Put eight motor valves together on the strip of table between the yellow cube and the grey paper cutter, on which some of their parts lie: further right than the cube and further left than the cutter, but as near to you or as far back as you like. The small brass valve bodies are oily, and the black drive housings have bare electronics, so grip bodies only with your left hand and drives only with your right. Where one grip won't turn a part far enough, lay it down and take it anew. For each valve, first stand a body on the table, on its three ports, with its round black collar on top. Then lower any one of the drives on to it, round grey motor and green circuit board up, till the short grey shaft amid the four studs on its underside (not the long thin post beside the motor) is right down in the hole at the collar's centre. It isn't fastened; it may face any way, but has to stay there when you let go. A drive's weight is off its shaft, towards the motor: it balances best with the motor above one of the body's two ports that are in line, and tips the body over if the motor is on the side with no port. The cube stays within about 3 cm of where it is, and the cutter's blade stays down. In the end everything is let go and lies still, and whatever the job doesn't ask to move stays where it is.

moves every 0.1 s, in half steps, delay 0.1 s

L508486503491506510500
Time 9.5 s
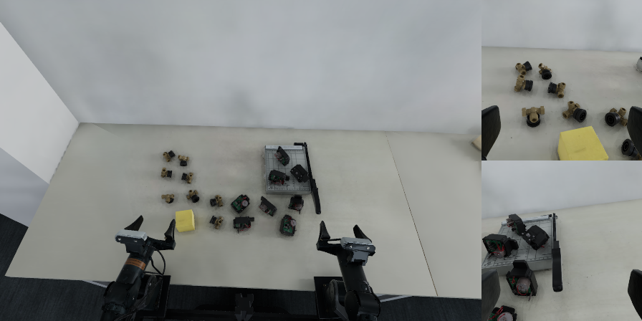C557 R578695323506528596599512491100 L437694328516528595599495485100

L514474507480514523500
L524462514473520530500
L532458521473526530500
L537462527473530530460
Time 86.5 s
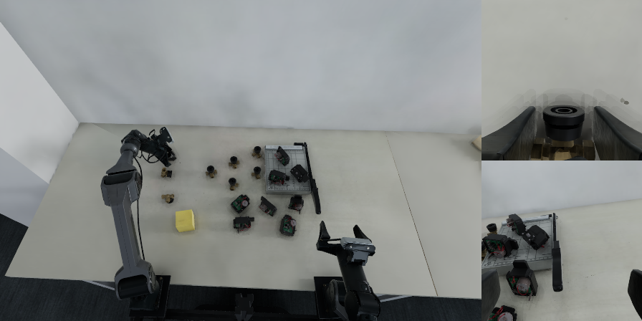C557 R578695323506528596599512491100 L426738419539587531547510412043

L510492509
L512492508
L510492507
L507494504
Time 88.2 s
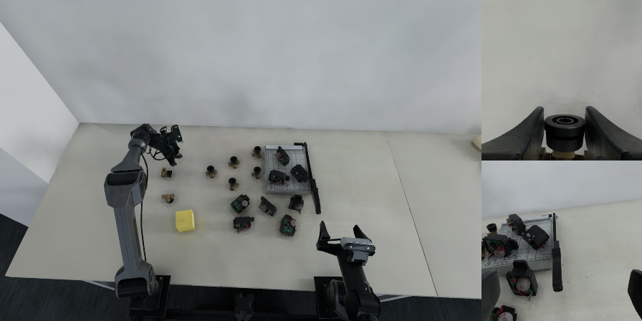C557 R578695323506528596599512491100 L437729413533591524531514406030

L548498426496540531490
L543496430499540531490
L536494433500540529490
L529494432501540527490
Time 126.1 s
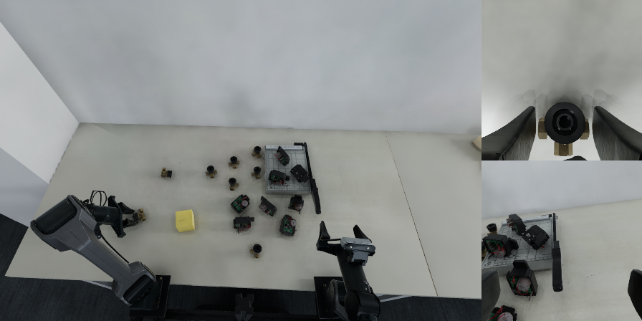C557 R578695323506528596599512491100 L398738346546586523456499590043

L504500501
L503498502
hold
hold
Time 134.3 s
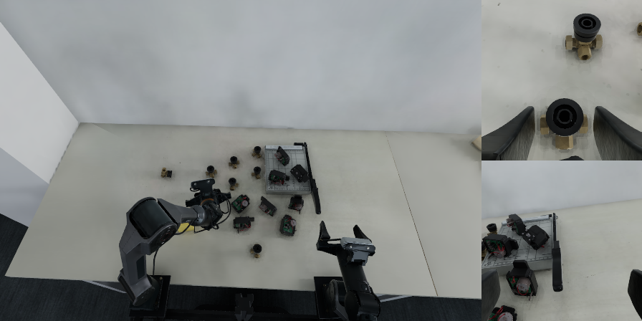C557 R578695323506528596599512491100 L470727368486570570598502517045

L577438511506542494513
L588452523507544490513
L575466521505534489507
L575464524507538490500
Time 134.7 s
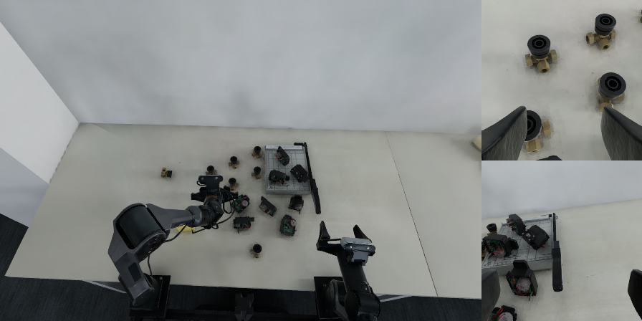C557 R578695323506528596599512491100 L481719369502568573600500497058

L578462528506540492500
L561468524504532493500
L563468521503534495500
L567470519504540498500
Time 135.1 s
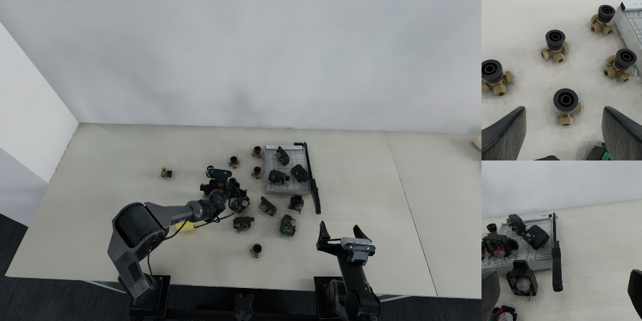C557 R578695323506528596599512491100 L490716372517566573598497480058

L571468516504548501500
L570468514505552503500
L562472508506552506500
L556474506506550509500
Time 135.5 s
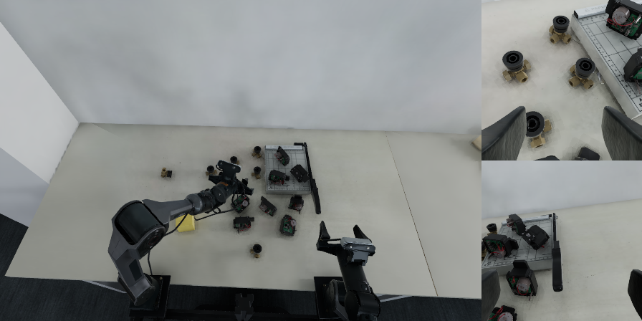C557 R578695323506528596599512491100 L501711375536565567589497455058

L544478503504548512500
L535482502502546516500
L523486501501546520500
L513490502503546524500
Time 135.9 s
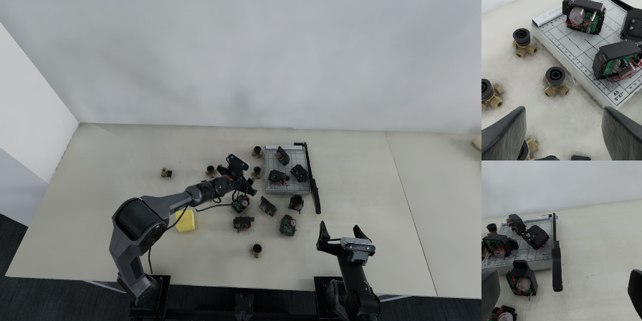C557 R578695323506528596599512491100 L508709375548567557574504433058

L499496502503544528500
L489502502502540530500
L473510504499536533500
L462518506499534538500
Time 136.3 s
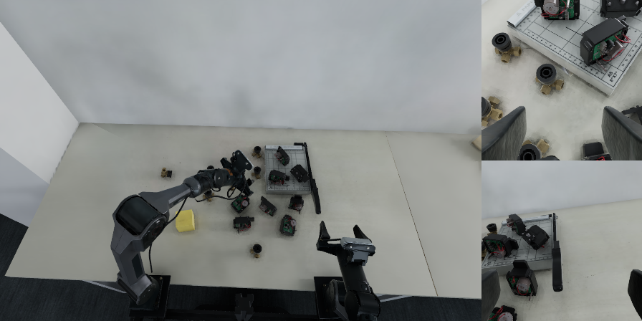C557 R578695323506528596599512491100 L507710375549575545555514417058

L451526508498530539500
L443530510496528541500
L434530511495524543500
L426528513495522543500
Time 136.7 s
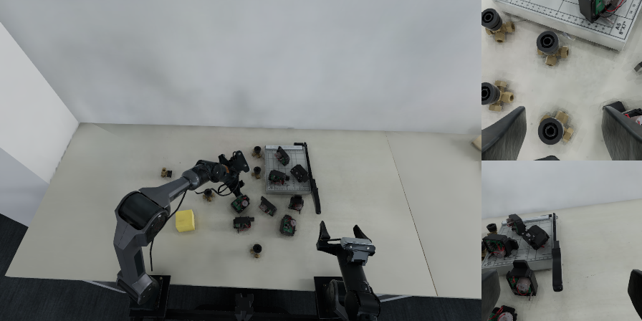C557 R578695323506528596599512491100 L499715376538585536535522409058

L419524516495520543500
L416522518494518544500
L441512513496512531500
L438506514496510531500
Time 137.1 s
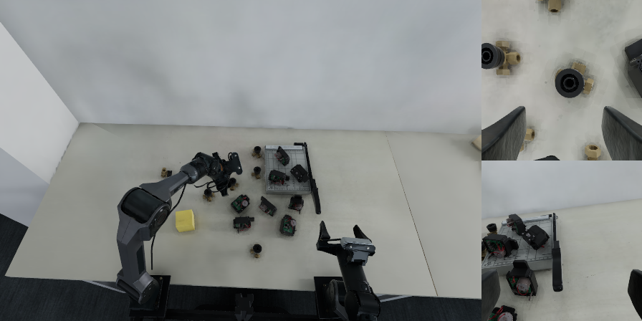C557 R578695323506528596599512491100 L486720378520593529520525405058

L429506515495510533500
L439502515495508528500
L431500516496508531500
L424498516496508534500
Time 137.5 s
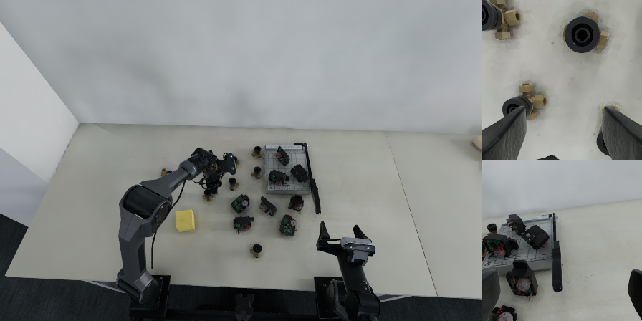C557 R578695323506528596599512491100 L476722380506596526511525404058

L432496515497506529500
L427494516496504531500
L421490517495504535500
L429488515496504531500
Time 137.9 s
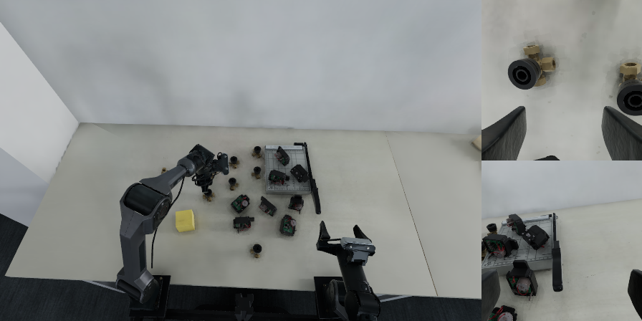C557 R578695323506528596599512491100 L465723383490596525504525403058

L422484515495502533500
L417482516495500535500
L425482515495500533500
L422478512495500533500
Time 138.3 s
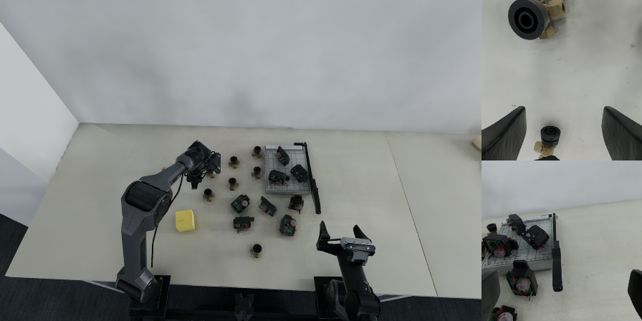C557 R578695323506528596599512491100 L455722385475594523499523403058

L424476512496500531500
L429474512496498531500
L448480509497498522500
L458490508498498518500
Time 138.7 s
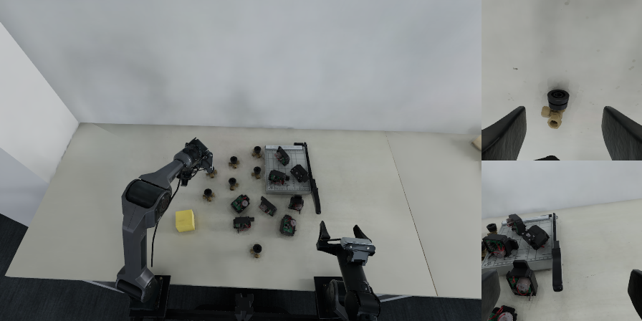C557 R578695323506528596599512491100 L443719387460589521495521402058

L463500509498498513500
L466504508498498513500
L468502508498498511500
L474500507499496509500
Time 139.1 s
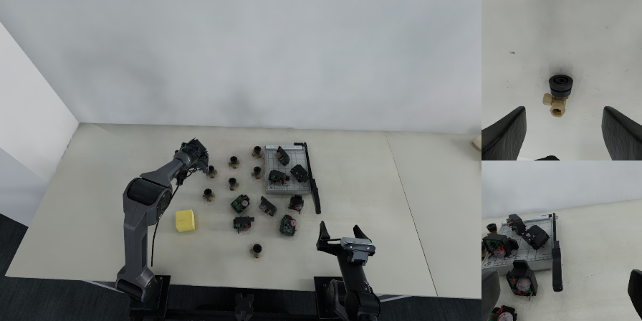C557 R578695323506528596599512491100 L437720389452585520493519402058

L477498506499496509500
L479498505500496507500
L478498504500496507500
L478498504500496507500
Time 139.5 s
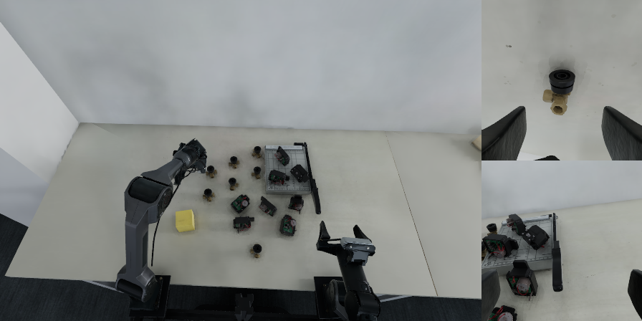C557 R578695323506528596599512491100 L434722389449584519492518402058

L483496503501496506500
L489494502
L492492502
L494492501
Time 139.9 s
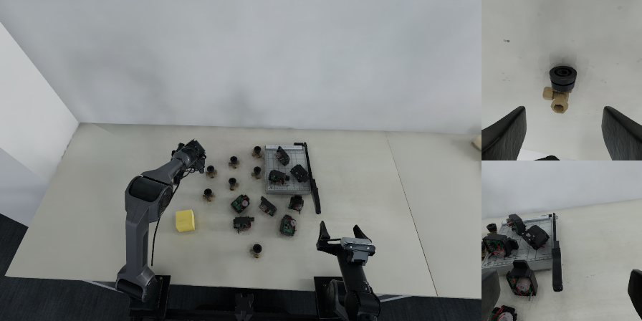C557 R578695323506528596599512491100 L433722390447583519493518402058

L494492501
L494492501
L494494501
L496496499
hold
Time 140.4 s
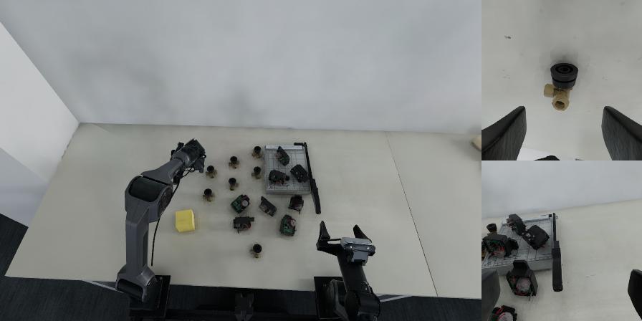C557 R578695323506528596599512491100 L432722390446582519494518402058

hold
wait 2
L492522504
L485542512
L488540511
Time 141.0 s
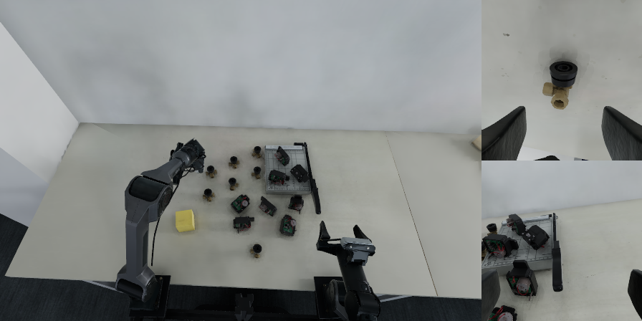C557 R578695323506528596599512491100 L431723390445582518494518402058

L491544510
L492542509
L492542509
L493540507
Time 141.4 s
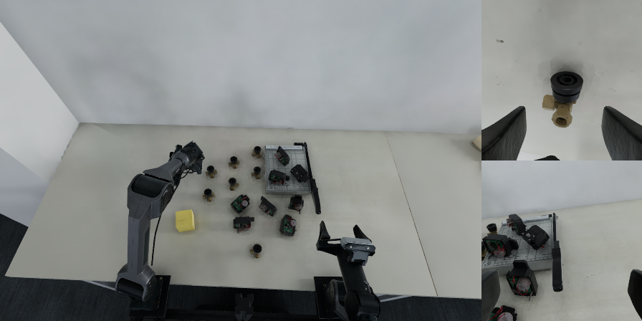C557 R578695323506528596599512491100 L429728392445582518495518402058

L497528505
L498524503
L499522502
L497524501
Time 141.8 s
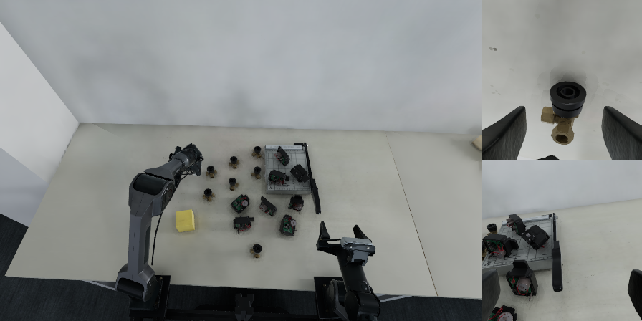C557 R578695323506528596599512491100 L428732393445582518495518402058

L497524501
L497524501
L497524501
L500518500498504499484
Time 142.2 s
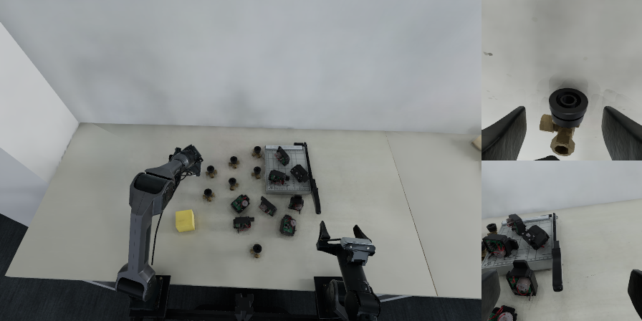C557 R578695323506528596599512491100 L427734393445582518495518402058

L500514500498504499484
L503510499499504497492
L503510499
L504510498
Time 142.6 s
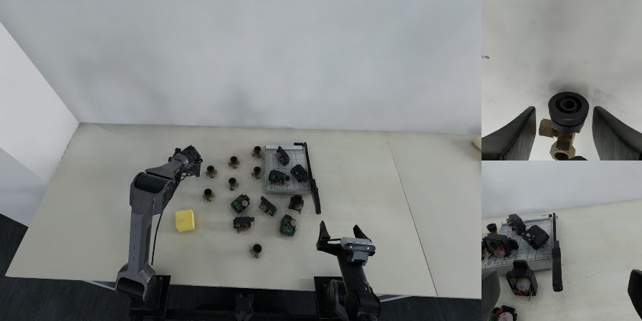C557 R578695323506528596599512491100 L426736394445582518495518402043

L504508498
L503506499
hold
L500500500500500500474
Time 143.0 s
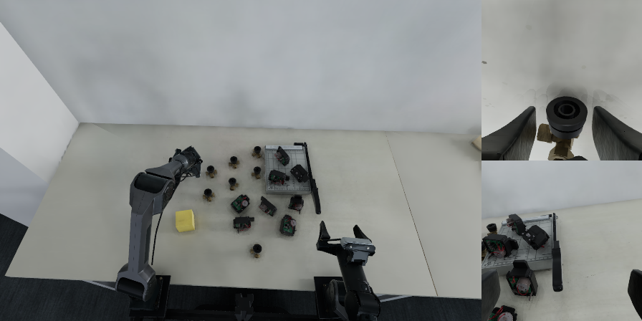C557 R578695323506528596599512491100 L427737393446582519494518402043

L501500498499500502474
L500500500499500502487
L498500499499500502487
L500500500500500500487
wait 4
L501472506503500499490
L503444514507500497490
L505446542523498491490
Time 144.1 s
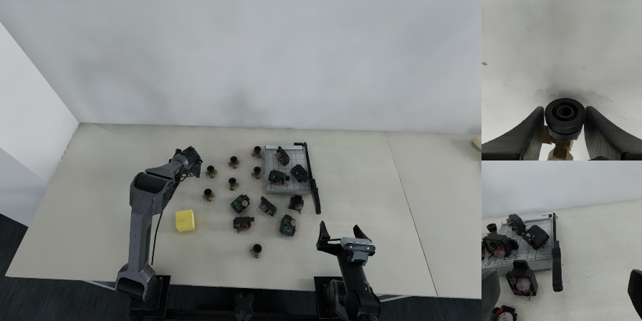C557 R578695323506528596599512491100 L427736393446582519493518402030

L508452570537496484490
L513470588546496478490
L516480598550498473490
L523484598549500470490
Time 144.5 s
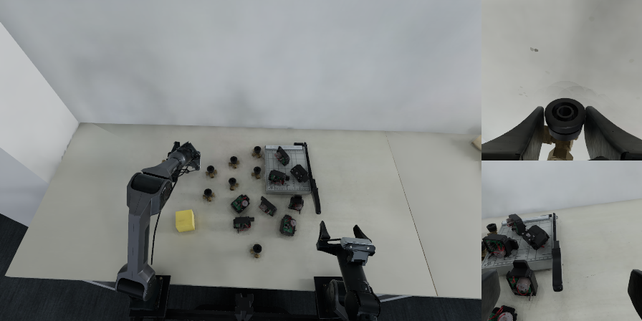C557 R578695323506528596599512491100 L427732402452582531496533406030

L524488596547500469490
L529486592546500468490
L533482590545502465490
L536478587543504464490
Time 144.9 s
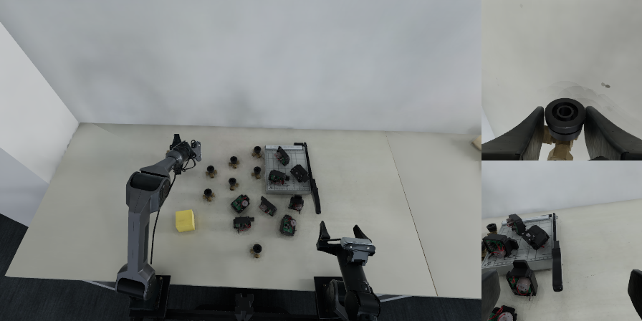C557 R578695323506528596599512491100 L430733414462580547502551414030

L539476585543504461490
L543472580540506459490
L546470575537508455490
L548466568534508453490
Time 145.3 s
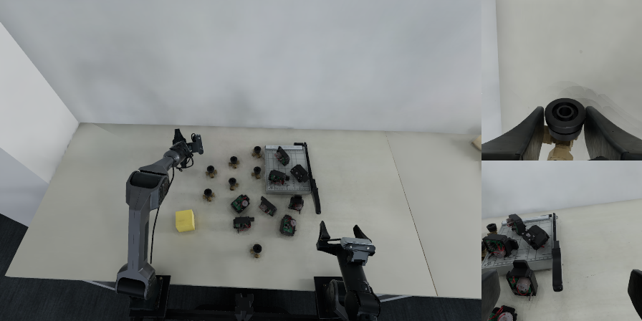C557 R578695323506528596599512491100 L435734426478574563512566426030

L551464564532510452490
L554462556528512451490
L556460550526512450490
L556458542522514450490
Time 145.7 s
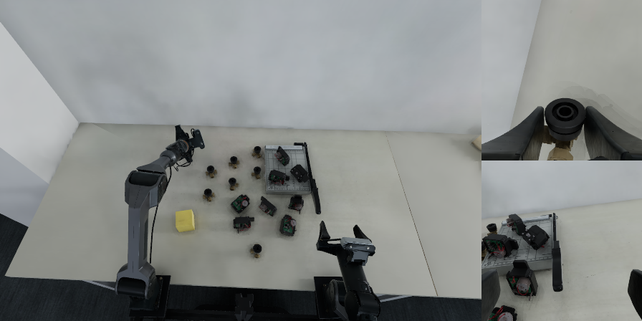C557 R578695323506528596599512491100 L443733435500566575526572436030

L556458538520514449490
L558458529517516446490
L558456522514518447490
L556456514510520446490
